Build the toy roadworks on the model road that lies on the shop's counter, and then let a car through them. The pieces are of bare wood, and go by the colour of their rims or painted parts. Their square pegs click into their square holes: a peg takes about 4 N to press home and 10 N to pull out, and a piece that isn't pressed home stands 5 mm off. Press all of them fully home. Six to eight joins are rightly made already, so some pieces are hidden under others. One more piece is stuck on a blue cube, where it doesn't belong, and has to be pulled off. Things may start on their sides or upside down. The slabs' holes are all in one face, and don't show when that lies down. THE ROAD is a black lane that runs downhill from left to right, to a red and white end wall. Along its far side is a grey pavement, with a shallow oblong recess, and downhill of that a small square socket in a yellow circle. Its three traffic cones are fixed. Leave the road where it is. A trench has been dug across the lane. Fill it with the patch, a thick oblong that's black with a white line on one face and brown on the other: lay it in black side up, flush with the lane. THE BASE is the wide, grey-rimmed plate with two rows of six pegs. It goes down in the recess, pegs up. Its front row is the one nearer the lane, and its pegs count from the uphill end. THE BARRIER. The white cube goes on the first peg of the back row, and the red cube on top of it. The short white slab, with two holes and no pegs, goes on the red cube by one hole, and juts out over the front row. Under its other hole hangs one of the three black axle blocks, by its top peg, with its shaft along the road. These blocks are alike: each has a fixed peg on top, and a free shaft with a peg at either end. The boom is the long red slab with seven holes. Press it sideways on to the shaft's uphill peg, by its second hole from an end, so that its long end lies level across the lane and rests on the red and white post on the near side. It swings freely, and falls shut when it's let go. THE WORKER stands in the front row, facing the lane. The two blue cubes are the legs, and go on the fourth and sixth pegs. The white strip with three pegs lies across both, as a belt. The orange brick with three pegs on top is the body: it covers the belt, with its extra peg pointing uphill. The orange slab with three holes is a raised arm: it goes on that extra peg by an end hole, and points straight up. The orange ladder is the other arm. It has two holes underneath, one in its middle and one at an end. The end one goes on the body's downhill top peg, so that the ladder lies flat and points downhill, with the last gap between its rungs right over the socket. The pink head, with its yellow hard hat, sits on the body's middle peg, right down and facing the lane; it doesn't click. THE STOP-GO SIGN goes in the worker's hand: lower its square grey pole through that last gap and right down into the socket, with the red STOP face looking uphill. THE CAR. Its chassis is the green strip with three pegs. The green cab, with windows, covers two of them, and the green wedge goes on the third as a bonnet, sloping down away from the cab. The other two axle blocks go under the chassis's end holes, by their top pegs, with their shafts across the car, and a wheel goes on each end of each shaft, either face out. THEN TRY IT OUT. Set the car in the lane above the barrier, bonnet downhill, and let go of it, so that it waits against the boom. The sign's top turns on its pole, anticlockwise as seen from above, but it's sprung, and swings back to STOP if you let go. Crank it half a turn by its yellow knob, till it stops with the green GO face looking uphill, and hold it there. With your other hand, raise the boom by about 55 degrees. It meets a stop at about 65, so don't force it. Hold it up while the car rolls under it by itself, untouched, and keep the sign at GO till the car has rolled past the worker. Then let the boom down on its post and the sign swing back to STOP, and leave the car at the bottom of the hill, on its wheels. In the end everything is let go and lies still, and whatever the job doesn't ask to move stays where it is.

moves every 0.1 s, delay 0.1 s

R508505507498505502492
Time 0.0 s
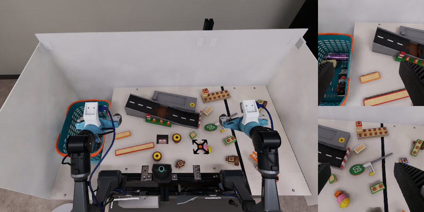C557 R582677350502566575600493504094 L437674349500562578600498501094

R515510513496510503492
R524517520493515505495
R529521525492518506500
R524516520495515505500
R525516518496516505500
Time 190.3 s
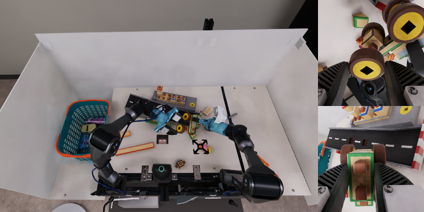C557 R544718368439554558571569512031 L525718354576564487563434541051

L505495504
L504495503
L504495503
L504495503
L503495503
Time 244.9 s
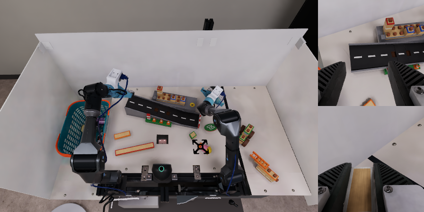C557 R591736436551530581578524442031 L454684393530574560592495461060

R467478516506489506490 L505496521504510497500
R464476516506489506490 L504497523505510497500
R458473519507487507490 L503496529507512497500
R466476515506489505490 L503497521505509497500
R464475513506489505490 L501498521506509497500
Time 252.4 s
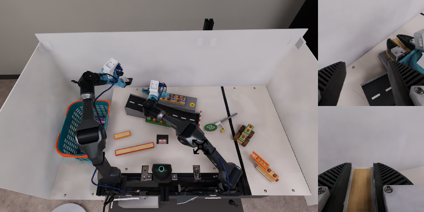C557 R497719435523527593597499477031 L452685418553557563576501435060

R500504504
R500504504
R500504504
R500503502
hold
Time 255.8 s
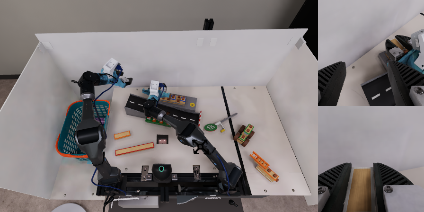C557 R497722437522527594598499478031 L452685418553557563576501435060

R501491499
R501491499
R501491499
R501492499
R501492500
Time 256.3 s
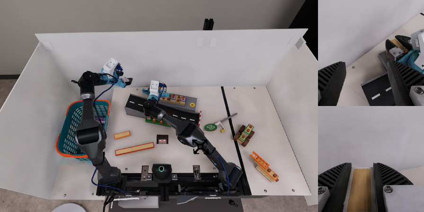C557 R497722437521528593598499478031 L452685418553557563576501435060

R501493500
R501494500
R501495500
R500497500
hold
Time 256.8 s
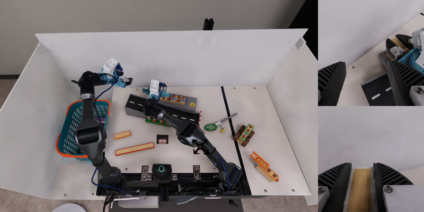C557 R497720437522528593597500477031 L452685418553557563576501435060

hold
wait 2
R497499491 L502509503500502497500
R494498482 L503517507500503494500
R493498475 L503531512500504491500
R490498471 L503544515499505489500
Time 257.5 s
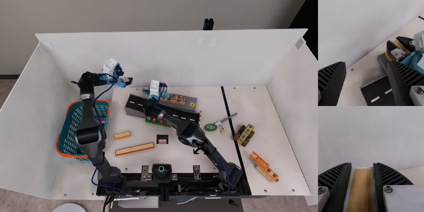C557 R498719434523528593597499477031 L453686419556554563575499434060

R491499475 L502543514499504490500
R495500485 L500543513499502491500
R499501493 L498542513500501491500
R501502498 L496545513501500490500
R502503499 L497535509501500493500
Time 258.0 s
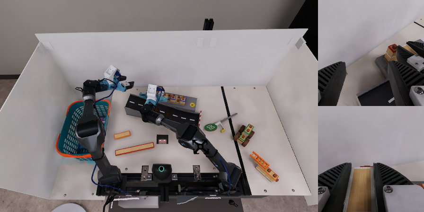C557 R494718426521528594598500478031 L453701425565545561572489432060

R502503499 L496533507500499494500
R502502500 L497530505500499495500
R501502500 L497530504500499496500
L497529503500499497500
L498524502
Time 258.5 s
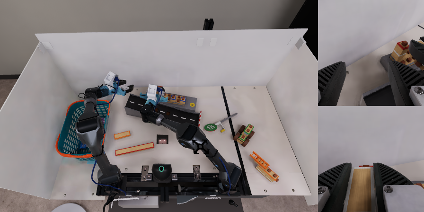C557 R494718426522528594597500478031 L450713428566539564574485434060

L499520500499500497500
L500518499
L500517499
L500517498499500498500
L501516498
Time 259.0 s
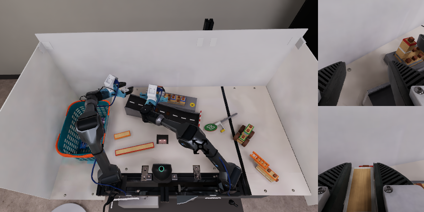C557 R494718426522528594597500478031 L449718429565538566574484435060

L501516498
L501515498
L501512497
L502510497
L502508497
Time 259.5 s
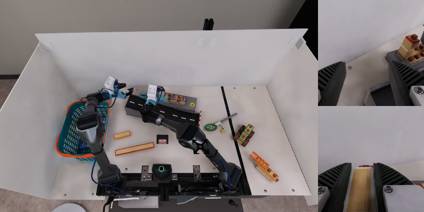C557 R494718426522528594597500478031 L449721429565537566575483436060

L502508497
L502508496
L503508496
L503507497
L503504498
L502501498
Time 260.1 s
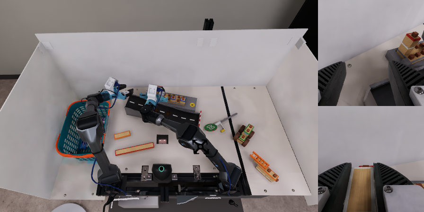C557 R494718426522528594597500478031 L449723429565538566575483436060

L502499498
L502499499
hold
hold
hold
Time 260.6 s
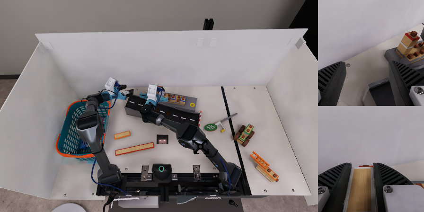C557 R494718426522528594597500478031 L449723429566537565574482435060

R503501507
R505502513
R506502518501501501490
R505502520
R502503517
R498503512
R496504510
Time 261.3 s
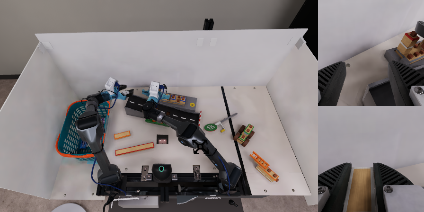C557 R498718432525526593597501474031 L449723429566537565574482435060

R496505510
R497505510
R498506511
R498506510
R496505507
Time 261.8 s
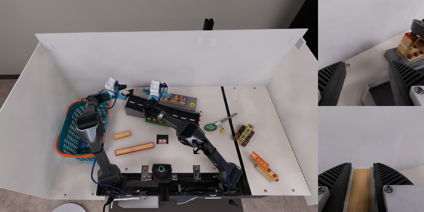C557 R499719436524526594597500475031 L449723429566537565574482435060

R495504505
R495504503
R495503502
R495504502
R495504502
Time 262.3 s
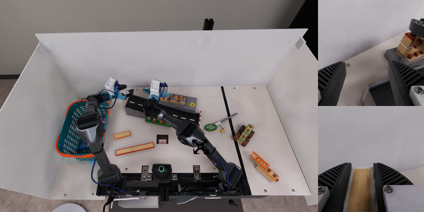C557 R499719436524526594597500475031 L449723429566537565574482435060

R496503502
R498502501
hold
hold
hold
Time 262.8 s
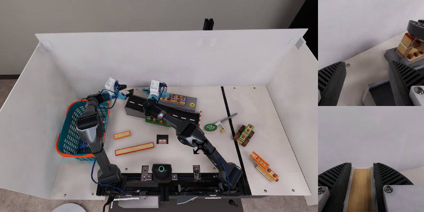C557 R498720437522527594597501477031 L449723429566537565574482435060

R500501500
R500502500
R500502501
R500502500
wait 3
R500502500
R499504500
R499506500
R500507500
R500505500
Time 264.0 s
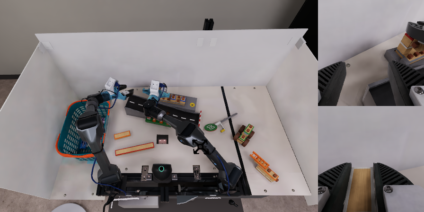C557 R498722437522527594597501476031 L449723429566537565574482435060

R500503500
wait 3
R499502500
R499503500
R499504500
R500503500
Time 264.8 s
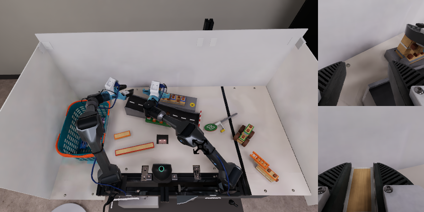C557 R498723437523527594597501476031 L449723429566537565574482435060

R500503500
R499502500
R500502499
R500502499
R499503499
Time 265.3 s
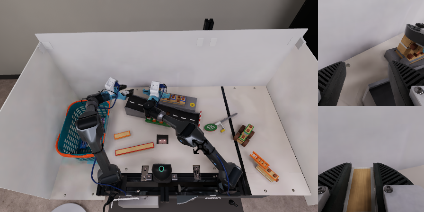C557 R498723437523526594597501476031 L449723429566537565574482435060

R499502499
R499502499
R499502500
R499502500
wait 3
R500508499498500500490
R500515498497500500490
R500521497496500500490
R500527497494500499490
R501532496493500499490
R501536495492500498490
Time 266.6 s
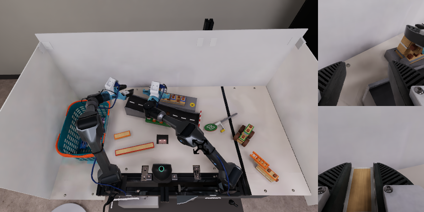C557 R498724437522527594597501476031 L449723429566537565574482435060

R501541494491501498490
R501546494490501498490
R501551493490501498490
R502556493489501498490
R502555492489501498490
